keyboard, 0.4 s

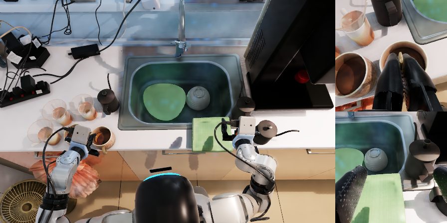R 223 694 296, 4 43 90, 100 1 -5, 78. L -301 735 264, 11 62 78, 96 15 -25, 2. Camera 862, -3 90 44, 100 3 0

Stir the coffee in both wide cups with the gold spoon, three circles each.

L> d8 r51 s1 x2
